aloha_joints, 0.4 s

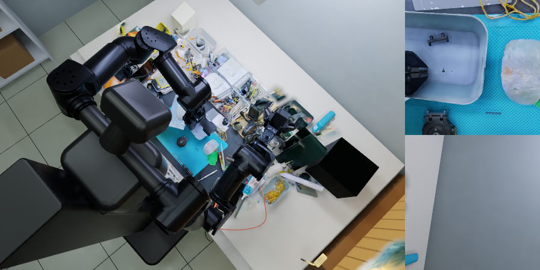R joints 0 -10 -1 -118 -9 42 4, 563 -240 242, 95 12 -28, 13 -99 1, 107. L joints -74 16 -115 -98 63 65 -12, 289 47 19, -14 0 -99, -99 5 14, 2. Camera 32 -283 1234, 21 20 -96, 70 -72 0
[-1.284, 0.273, -2.001, -1.708, 1.107, 1.139, -0.205, 0.02, -0.004, -0.173, -0.013, -2.058, -0.161, 0.741, 0.064, 1.00]

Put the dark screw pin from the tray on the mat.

[-1.359, 0.306, -1.948, -1.794, 1.173, 1.206, -0.201, 0.00, -0.004, -0.173, -0.013, -2.058, -0.161, 0.741, 0.064, 1.00]
